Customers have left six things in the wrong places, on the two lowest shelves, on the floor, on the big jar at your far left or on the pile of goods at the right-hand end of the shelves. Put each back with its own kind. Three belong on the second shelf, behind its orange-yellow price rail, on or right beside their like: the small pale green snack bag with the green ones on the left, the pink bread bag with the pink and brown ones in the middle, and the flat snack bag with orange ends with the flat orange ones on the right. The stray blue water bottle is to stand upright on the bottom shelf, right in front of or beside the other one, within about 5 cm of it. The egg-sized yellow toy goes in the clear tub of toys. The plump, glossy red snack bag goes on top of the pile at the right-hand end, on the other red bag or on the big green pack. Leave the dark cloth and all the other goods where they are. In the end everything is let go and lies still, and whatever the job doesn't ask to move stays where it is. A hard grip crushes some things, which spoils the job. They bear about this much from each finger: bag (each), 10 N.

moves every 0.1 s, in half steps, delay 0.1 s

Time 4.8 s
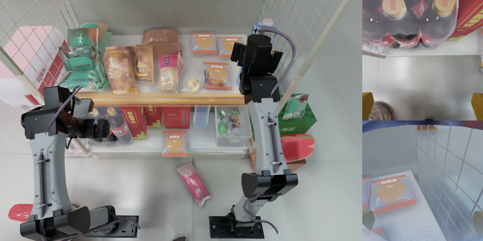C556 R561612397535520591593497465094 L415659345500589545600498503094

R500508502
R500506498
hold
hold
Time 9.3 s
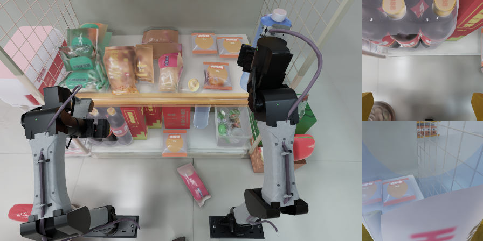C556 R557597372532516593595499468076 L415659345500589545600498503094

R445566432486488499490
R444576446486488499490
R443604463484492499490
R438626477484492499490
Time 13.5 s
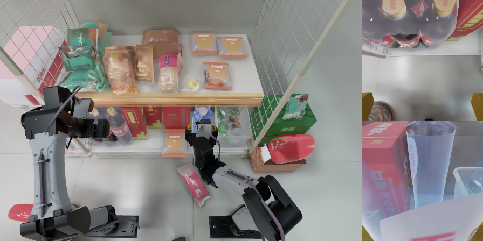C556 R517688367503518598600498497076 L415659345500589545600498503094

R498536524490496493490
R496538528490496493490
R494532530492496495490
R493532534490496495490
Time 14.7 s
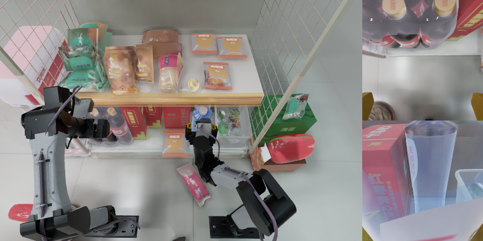C556 R517688370503516599600500496076 L415659345500589545600498503094

R498546526485496491490
R498546526485494491490
R498546526485496491490
R498546526485496491490
R498546526485494491490
R497540508485496491490
R497534492485496491490
R497530482485496491490
R496528476487494493490
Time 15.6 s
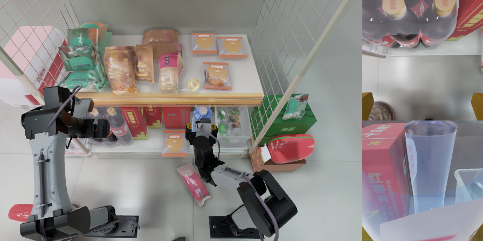C556 R517689369504517598600499497076 L415659345500589545600498503094

R498528474488496495490
R496526474490496495490
R498528472492498495490
R502532472492500495490
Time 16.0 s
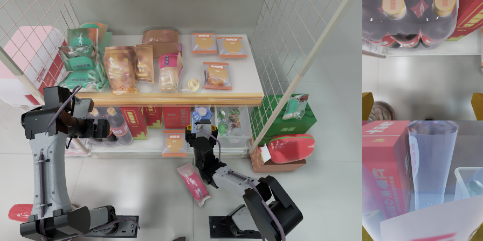C556 R516687366502519598600497499076 L415659345500589545600498503094

R506538472490502495490
R508538473490502495490
R508536477490502495490
R507536483490502495490
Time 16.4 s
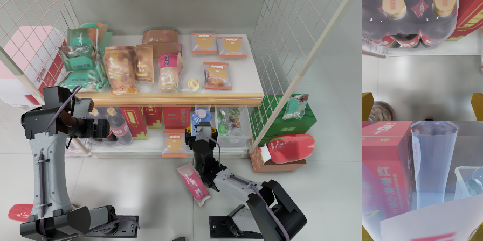C556 R516687364501518598600497499076 L415659345500589545600498503094

R507536487490502495490
R507538488490502495490
R507540490490502495490
R505540490490500495490
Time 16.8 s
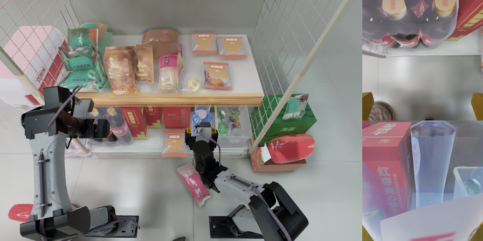C556 R516687363502518598600497499076 L415659345500589545600498503094

R505540490490500495490
R505534492492500497490
R500522496494500498490
R500514500
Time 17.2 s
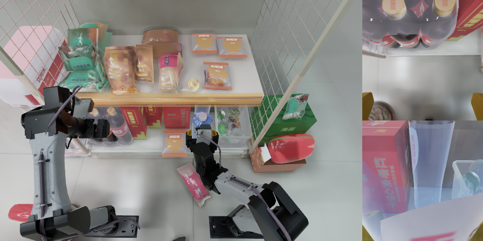C556 R517690362502520598600496499076 L415659345500589545600498503094

R498510500
R500510500
R500510500
R500518504
R500522506
R499520516
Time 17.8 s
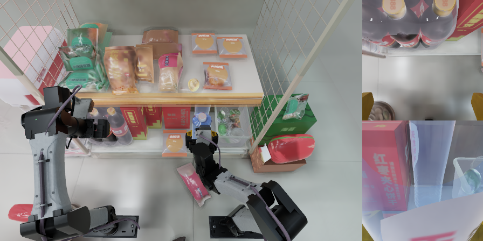C556 R517691361502522598600496499076 L415659345500589545600498503094

R500510522
R499502538
R498494548
R497490544
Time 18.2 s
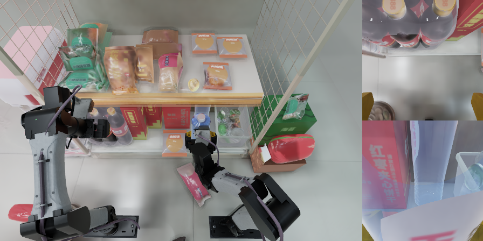C556 R517695364503522597600495498076 L415659345500589545600498503094

R493492542
R493492540
R493494542
R491494535500494498490
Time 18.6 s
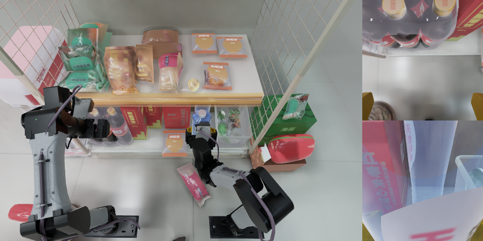C556 R517695369504522597600497496076 L415659345500589545600498503094

R490496531500494498490
R492500529500494498490
R492500527500494498490
R492506521498494498490
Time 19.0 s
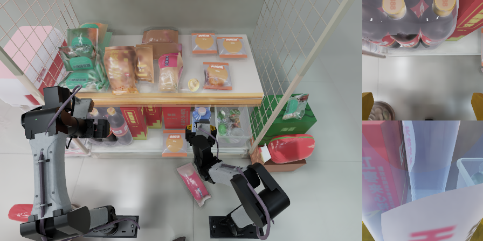C556 R517695372505521598600497496076 L415659345500589545600498503094

R491512517498492498490
R491512515498492498490
R493512513496494498490
R493512512494494496490
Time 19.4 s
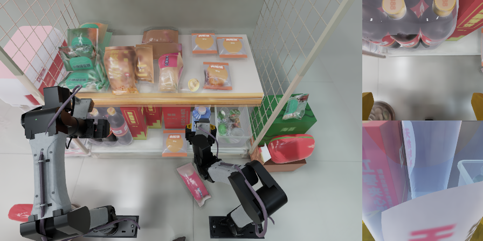C556 R517695373505520598600497496076 L415659345500589545600498503094

R493510512496494498490
R493510512496494498490
R493512512494494498490
R493510510496494498490
R494510506496494498490
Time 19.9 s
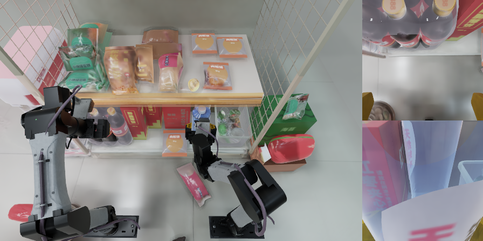C556 R517695374504520598600497496076 L415659345500589545600498503094

R494510502496496498490
R496510500
R498510498
R498510498
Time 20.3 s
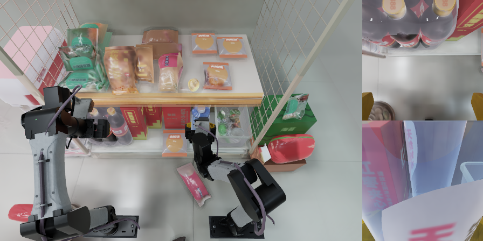C556 R516695374503520598600497497076 L415659345500589545600498503094

R498510498
R498510498496498498518
R498508498496498498518
R498508496498498498516
R505518492
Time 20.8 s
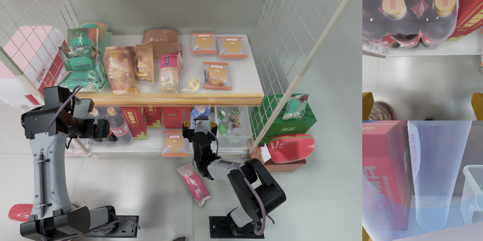C556 R515694375502519598600498499093 L415659345500589545600498503094

R507520490494502496500
R507520490494502498500
R507518490
R507518492
R506514474
R505508458
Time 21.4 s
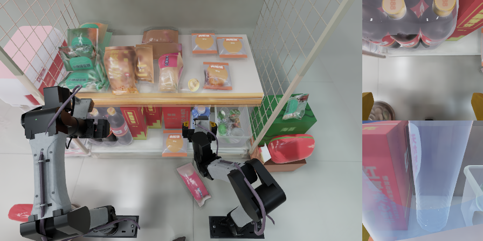C556 R516694375501520598600497499093 L415659345500589545600498503094

R504496446
R502476446
R502468442508504505500
R507466440508506507500
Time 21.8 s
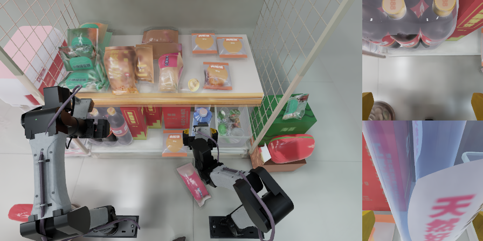C556 R516697366500524597600494501093 L415659345500589545600498503094

R501474434506504496500
R495480429507504488500
R487496437506500470492
R484510449506498454492
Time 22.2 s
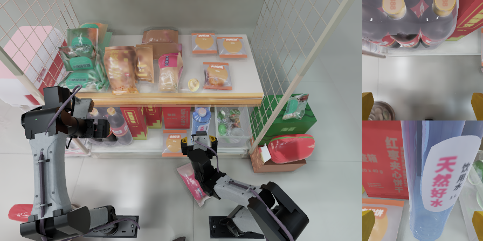C556 R513695355498524597599490505091 L415659345500589545600498503094

R481522460503494440487
R477530466503492432491
R474534472504490428487
R474538474504490426490
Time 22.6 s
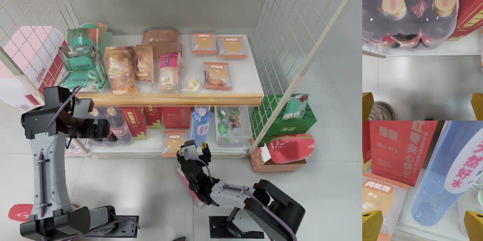C556 R508701348496525597592463513075 L415659345500589545600498503094

R474538476504490424495
R474538478504490424500
R471536484506490426500
R469530488507490430500
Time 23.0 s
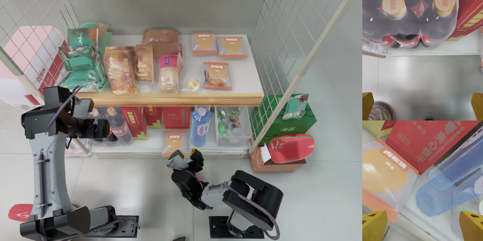C556 R503710343496527596569431522068 L415659345500589545600498503094

R464522493509490435500
R460514501511490441500
R458512505510492443500
R460516505510492443500
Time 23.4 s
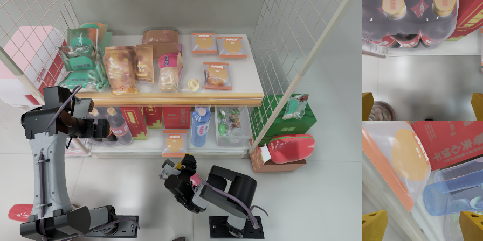C556 R499718341497528596538412526068 L415659345500589545600498503094

R459514507510494447500
R461514507510494449500
R463508507512496455500
R467506508511496461500
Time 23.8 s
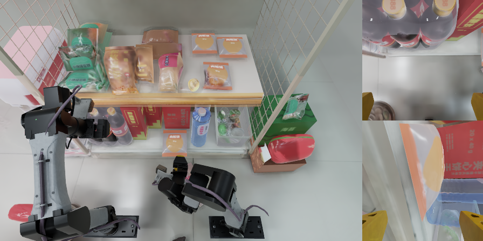C556 R494724342499526596510404526068 L415659345500589545600498503094

R477496506508500475500
R486488505507502487500
R488482503506504496500
R488484503506504498500
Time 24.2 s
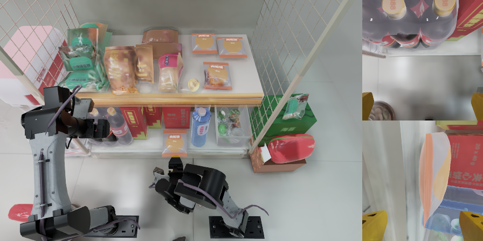C556 R492726342500525597496403525068 L415659345500589545600498503094

R488484503506504502500
R488482503508502505500
R492488501506502502500
R496494502
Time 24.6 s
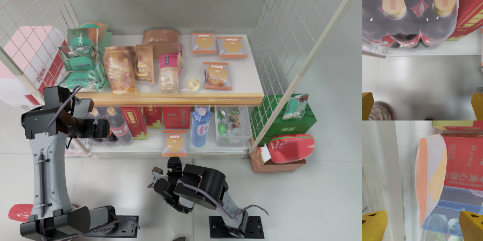C556 R491724343501524597495403524068 L415659345500589545600498503094

hold
hold
hold
hold
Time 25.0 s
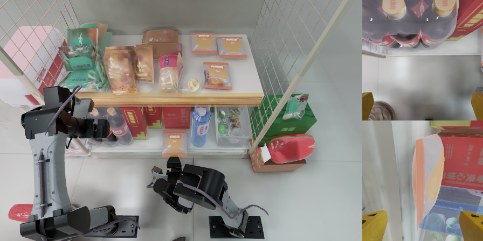C556 R491724343502522598495403522068 L415659345500589545600498503094

hold
hold
R499500518
R499498536
R498504554
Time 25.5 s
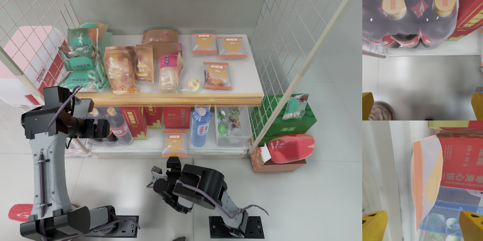C556 R490723344501521598496402521068 L415659345500589545600498503094

R503510568
R499516566494494496500
R495520560494492496500
R492516548496492498492
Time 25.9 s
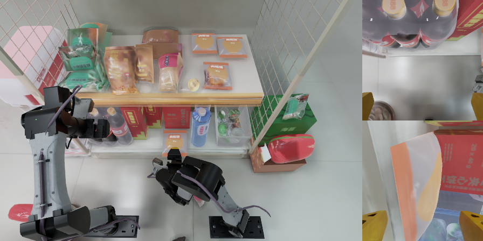C556 R491724353504521598497402521068 L415659345500589545600498503094

R493514540496492498492
R494510526496492498500
R495506516496492500500
R497506508498494500500
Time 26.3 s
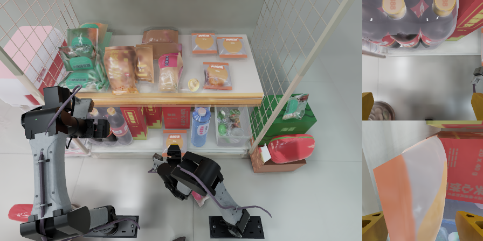C556 R490726359503522598496402522061 L415659345500589545600498503094

R497504508
R500504506
R500504506
R500504506
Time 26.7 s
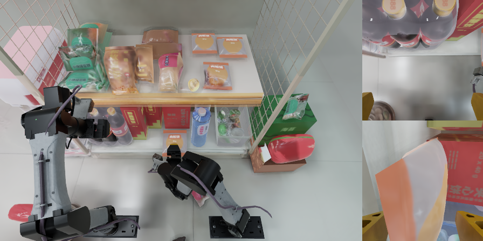C556 R490726359502522598496402522061 L415659345500589545600498503094

R500502504
hold
hold
R500500500500500500476
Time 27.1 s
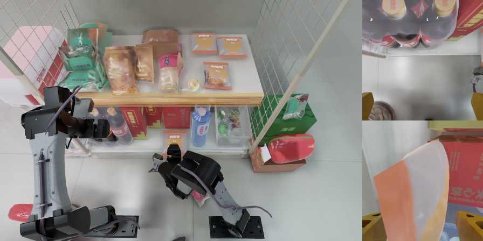C556 R490726360500522597496403522061 L415659345500589545600498503094

R502500500500500500476
R502500500500500500488
hold
hold
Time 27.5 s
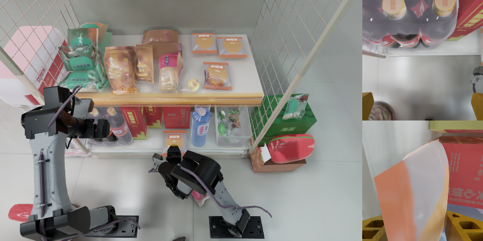C556 R490726360500523597495403523038 L415659345500589545600498503094

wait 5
R502490496
R502482494
R503470490
R503458488
R501460490
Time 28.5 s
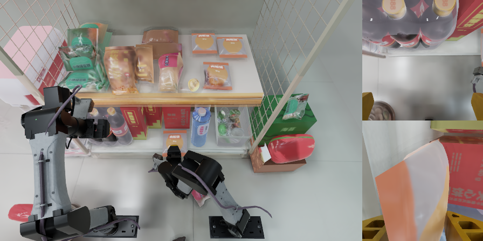C556 R490726359500524597493403524038 L415659345500589545600498503094

R501468492504502506500
R503482492
R505484492
R502482494
